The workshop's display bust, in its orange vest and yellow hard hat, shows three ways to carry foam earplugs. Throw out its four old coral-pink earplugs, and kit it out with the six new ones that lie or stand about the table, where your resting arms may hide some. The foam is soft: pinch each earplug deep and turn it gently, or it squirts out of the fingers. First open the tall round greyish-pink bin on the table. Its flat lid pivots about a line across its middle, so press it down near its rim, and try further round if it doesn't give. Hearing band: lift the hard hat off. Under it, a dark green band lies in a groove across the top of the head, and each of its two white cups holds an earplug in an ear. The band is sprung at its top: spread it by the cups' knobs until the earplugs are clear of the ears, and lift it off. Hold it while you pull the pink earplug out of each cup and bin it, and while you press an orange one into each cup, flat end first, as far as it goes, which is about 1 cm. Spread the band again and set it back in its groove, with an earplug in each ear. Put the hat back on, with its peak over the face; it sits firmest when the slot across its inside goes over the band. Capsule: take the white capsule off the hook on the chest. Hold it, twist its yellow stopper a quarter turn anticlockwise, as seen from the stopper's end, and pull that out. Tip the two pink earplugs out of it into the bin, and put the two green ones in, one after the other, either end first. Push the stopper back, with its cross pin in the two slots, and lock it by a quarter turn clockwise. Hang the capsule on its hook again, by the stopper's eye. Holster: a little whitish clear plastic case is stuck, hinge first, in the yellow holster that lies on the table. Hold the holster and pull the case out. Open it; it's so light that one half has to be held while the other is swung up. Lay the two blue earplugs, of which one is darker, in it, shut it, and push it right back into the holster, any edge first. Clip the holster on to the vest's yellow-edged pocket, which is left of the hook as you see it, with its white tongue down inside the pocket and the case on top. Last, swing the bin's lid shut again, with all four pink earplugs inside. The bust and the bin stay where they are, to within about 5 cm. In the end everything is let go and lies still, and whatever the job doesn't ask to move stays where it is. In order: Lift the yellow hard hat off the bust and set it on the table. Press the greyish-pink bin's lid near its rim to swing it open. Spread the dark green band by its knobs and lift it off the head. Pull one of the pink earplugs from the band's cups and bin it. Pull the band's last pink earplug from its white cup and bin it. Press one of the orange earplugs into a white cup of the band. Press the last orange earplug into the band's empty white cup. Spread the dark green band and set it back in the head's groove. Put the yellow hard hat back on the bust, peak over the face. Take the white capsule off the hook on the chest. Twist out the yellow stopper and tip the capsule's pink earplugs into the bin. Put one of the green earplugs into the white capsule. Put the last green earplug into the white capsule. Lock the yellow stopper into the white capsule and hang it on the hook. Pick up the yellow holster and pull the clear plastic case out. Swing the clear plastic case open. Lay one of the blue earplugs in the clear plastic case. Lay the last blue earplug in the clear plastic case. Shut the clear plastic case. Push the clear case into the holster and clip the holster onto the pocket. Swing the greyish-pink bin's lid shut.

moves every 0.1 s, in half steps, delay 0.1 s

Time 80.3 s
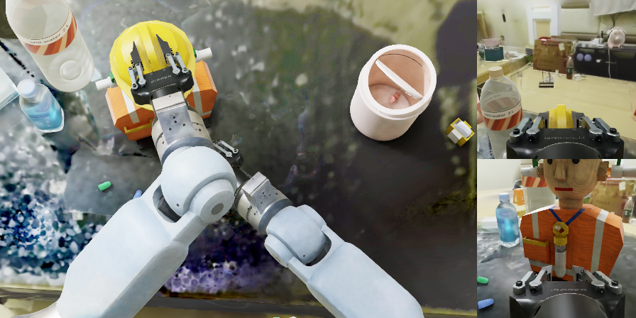C572 R471785353435535568572500569031e585748239 L461726373469535588594500533036e426731247

R476514528502500500500 L507462488
R478516528 L509462489e489484513
R478518526 L497480464502510498500e451486480
R476516526502500500500e485492539 L484494443502518498500
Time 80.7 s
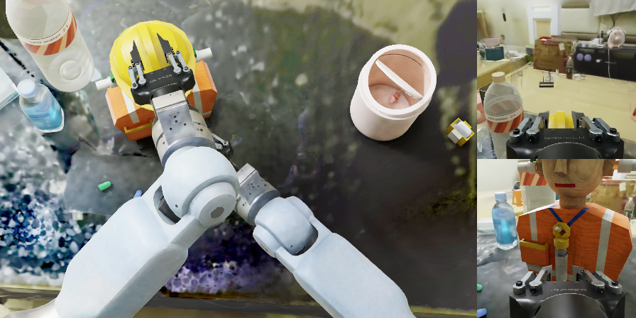C572 R466788359435534568573500569031e580748244 L462720369472534590595499530036e423730246

R487512517e499490534 L485508455500512498500
R498510506500498498468 L491504455500514496500
R504506502500500498468 L486506441500520494500
R502502502500500500480 L475508430500520496500e404462414
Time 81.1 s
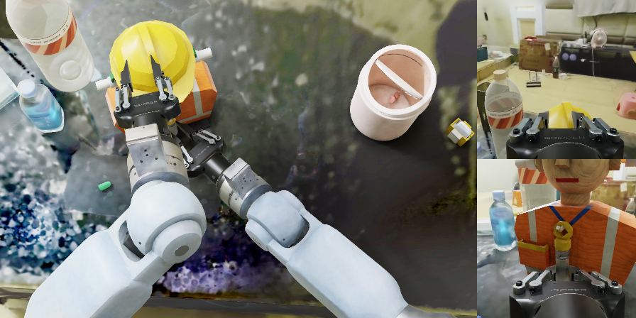C572 R464789361435533568572500569020e579747248 L460721360482535592598497521036e411728236

R502502500500500500481 L481512428500520496500e406450413
R502502500500500500481e513492515 L481516430500522496500
Re515490517 L483522431498522496500
L479526432498518496500
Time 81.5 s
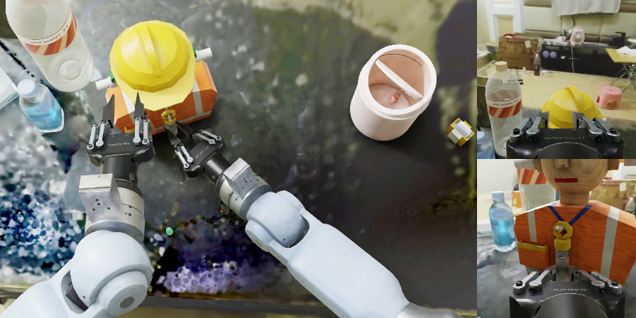C572 R464789360435533569573500569020e580747249 L456724347497535594600493505036e393718217

L483534435500518496500
L483540435498518498500
L481546436498518498500
Re509492513 L482546440498518496500
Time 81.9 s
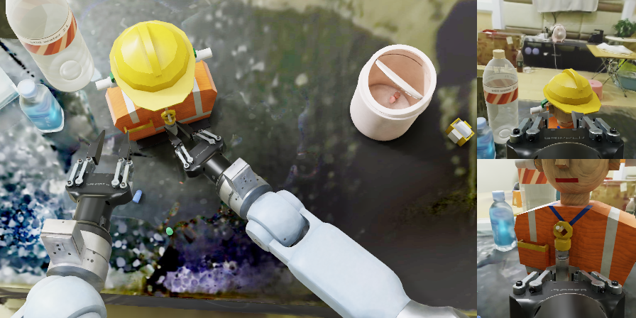C572 R464789360435533568572500569020e581746250 L452729334512534593599490491036e382704198

Re511492515 L480552440496516498500
L480554444498514500500e484428451
L480558446498514500500e489434461
L480562446496516498500
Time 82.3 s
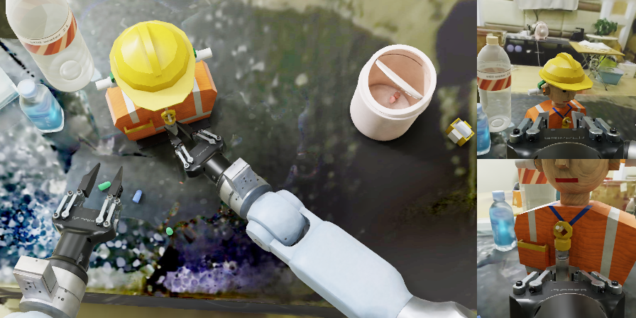C572 R464789360435533568572500569020e582745252 L449738323524533591597487479036e377687187

L478560448496516498500
L478560450496512500500
Re507494513 L483552457498510500500
Re509492513 L489542463498510498500
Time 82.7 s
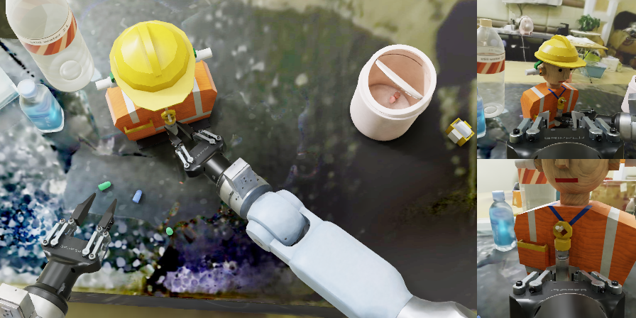C572 R464789361435533568572500569020e582745252 L446748313534533588594485469036e375677183

L488534471496508500500
L488528477498506500500
L492522479
L493522481498504500500
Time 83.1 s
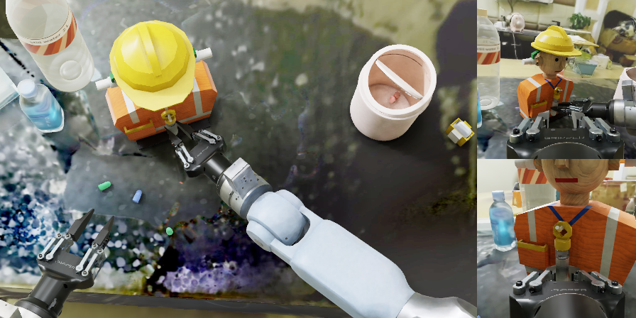C572 R464789361435533568572500569020e583744253 L445753308539533586592484465036e375674183

L497516484
L495514488
Re507494511 L497514488498504500500
Re507492513 L497512488
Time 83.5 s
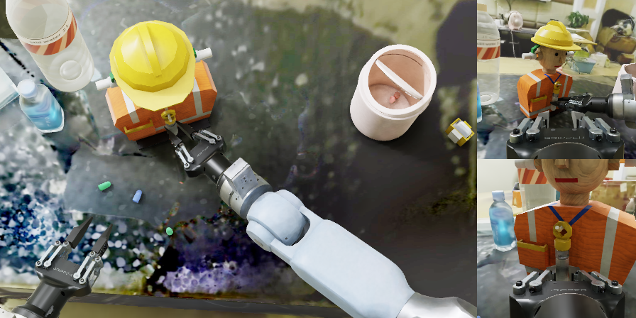C572 R464789361435533568573500569020e583744254 L444756306541533585591483463036e375673183

L493512489
L499510490500502500500
L501506492
L500506496
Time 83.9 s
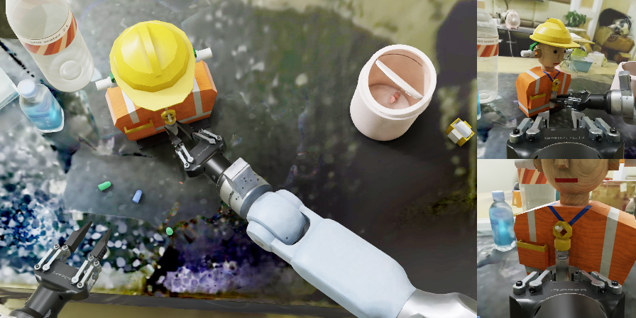C572 R464789361435533568572500569020e584743255 L443757305542533585591483462036e375672183

L500504496
L500504496
L502504496
L500504496
L500502496
L502502496
L502502496
L502502496
L502502496
L502502496
L502502496
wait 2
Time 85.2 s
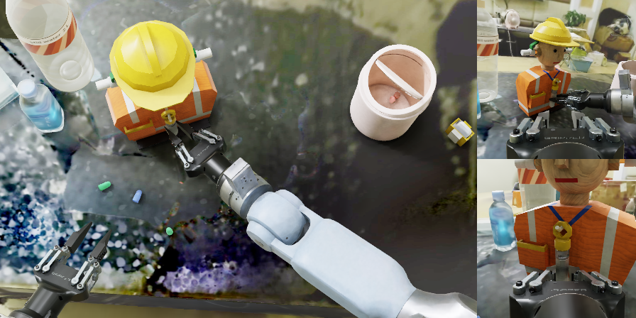C572 R464789361435533568572500569020e584743255 L443757304542533584591483462036e375673183

hold
hold
R500496500 L506498500512508503483
R500492498 L510496499522516506483
R503490492 L510502501531522508488
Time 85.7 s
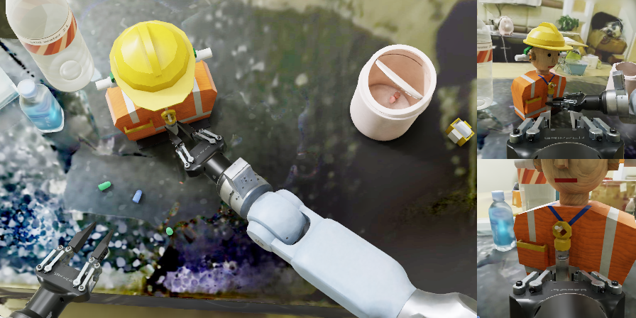C572 R464789361435533569573500569020e584743255 L446756304547527584588489454022e376676183

R501488488 L512498503541528511500
R501484482 L512500503547530514500
R502480480 L512498507549532514500
R502474474 L536500523541528517500
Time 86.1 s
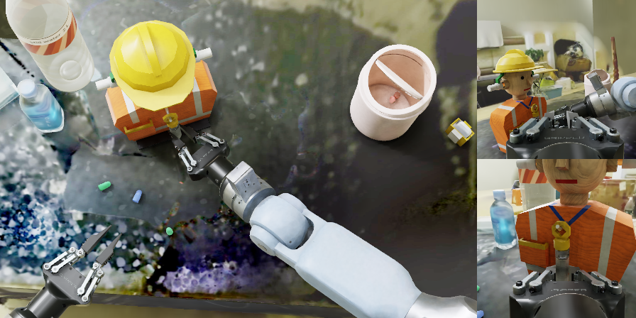C572 R466788358436534568573499569020e587743253 L452754302567504574573515433019e379690183

R504472470 L557502538537524521500e542610507
R509466467506496496490 L584500551509508515500e538588497
R513462467511494491490 L585512563481484513500
R524462470522490480490 L606500552469480510500
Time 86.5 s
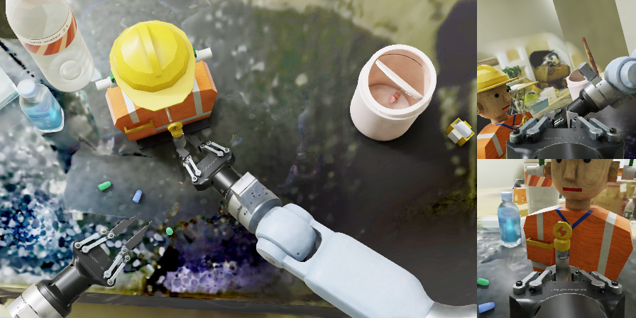C572 R469785353436535569572495569020e592742251 L465758310571508570565530430019e384706185

R530462472532484468490 L612498551461476507500
R536464475535482463490 L597492542469480506500
R536458477537482461490 L582486532478486502500e548574530
R536458475539482461490 L541492521488492501500e533546515
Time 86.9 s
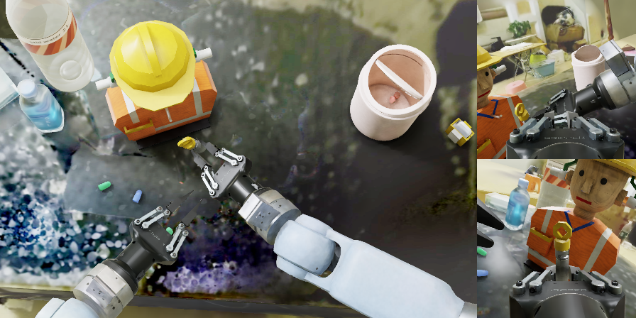C572 R480780347439536570556457571020e605735253 L485762320557534575575516436019e390717189

R536460473537480461490 L513484511
R536462473537480461490e550458506 L493496508
R536460475537480461490e548458504 L496496506
R534466471535482463490 L496498506
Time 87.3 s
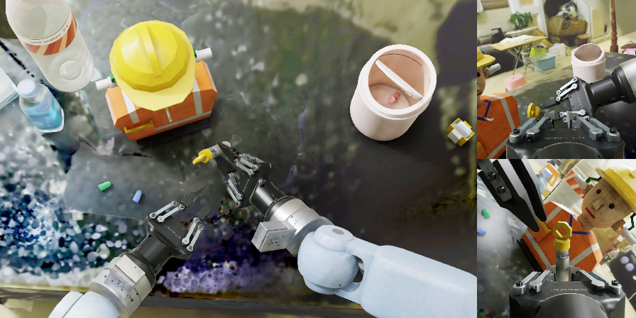C572 R489775344440536572532428562020e615726255 L488760321557534575575515436019e393721190

R534464473535482463490 L498498504
R526468476529484468490
R522472480524486474490
R507480486513492487490
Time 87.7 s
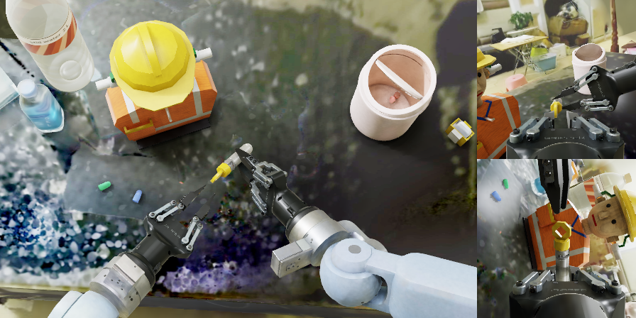C572 R497770340442535574503411545020e624717257 L487760321557534575575515436019e393721191

R494488494e503504492
R488490495e497510490
R490492495
R490492495
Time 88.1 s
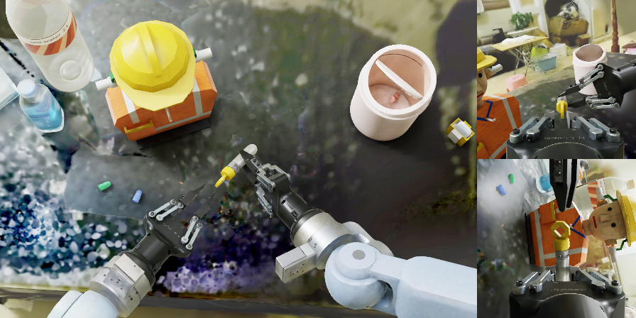C572 R499769339442535574499409542020e625716256 L487760321557534575576515436019e393721191

R490490497
R490490495
R490490495
R490490497
R490490497
R490490497
R492490497
R492490497
R492494497
R494494498
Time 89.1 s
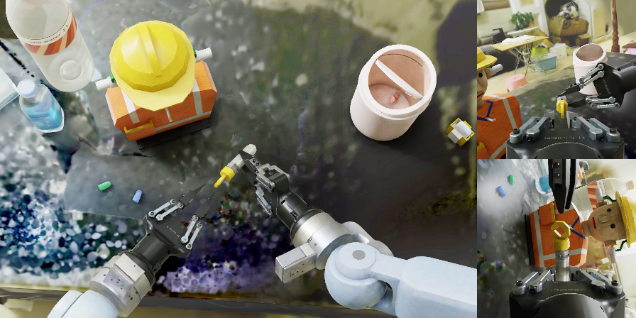C572 R498769339442535574499409542020e625716256 L487760321557534575576515436019e393721191

R494494498
R494494498
R494494498
R494494498
R496496498
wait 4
L511506511500502498500
L520512524
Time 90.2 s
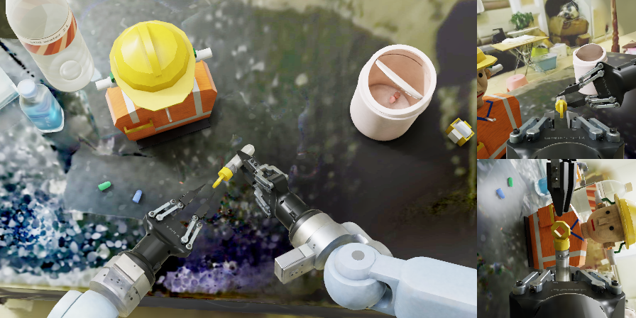C572 R497768338441534574499409542020e625716256 L488760322557534575576515436019e394722192

L526514528498504498500
L524514526496504498500
L515510517
L508506503498502498481
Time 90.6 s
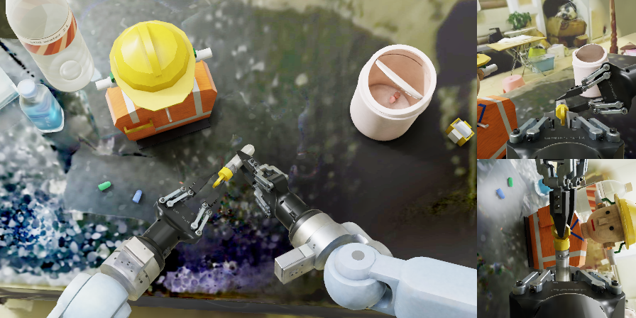C572 R497768338441534574499409542020e625716256 L492762328558534574575513435019e397726196

L502504496500502500481
L502500498500500500490
hold
hold
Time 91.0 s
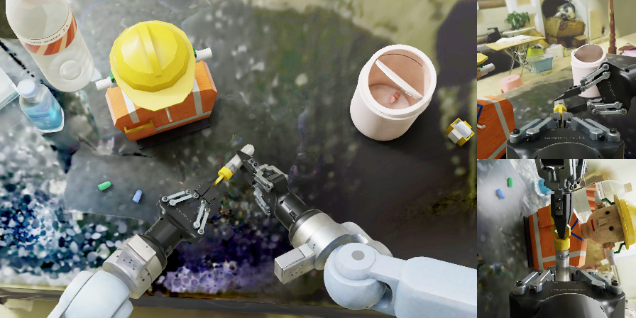C572 R497768338441534573499409542020e625716256 L493763327559534573574513434004e398727196

hold
L498502500482490479496
L498502500465480455496
L498502500462476451496
L498502498462476451496
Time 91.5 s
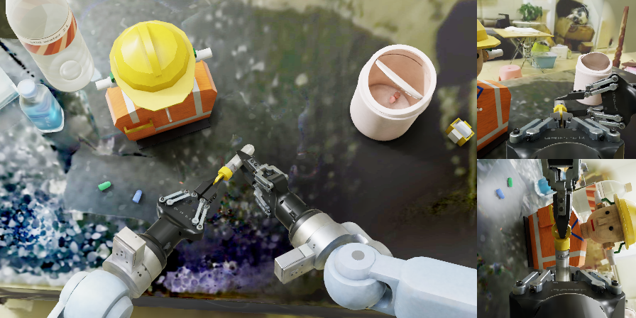C572 R497768338442534574499409542020e625716256 L493762327559533574581480445004e403731194

L498500498460476449496e553540468
L498500500460476449496e556538470
L498500500462476449496
L498500500462476449496
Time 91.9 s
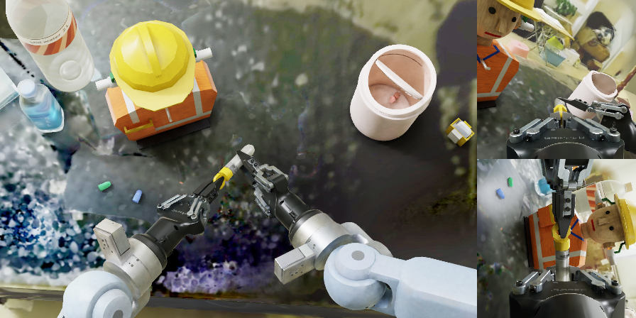C572 R497768338441534574499409542020e625716256 L493763327559534574574441468004e411737189

L498500500460476449496
L498498500462476449496e531516490
L498498500462476451496e519508493
L498500500462478451496
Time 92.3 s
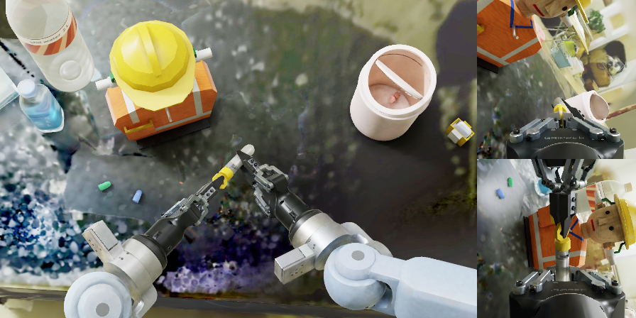C572 R497768338441534573499409542020e625716256 L493763327558534574543410507004e421742185

L500498502480488472496
L498500502496496494496
L494496494
L489494487
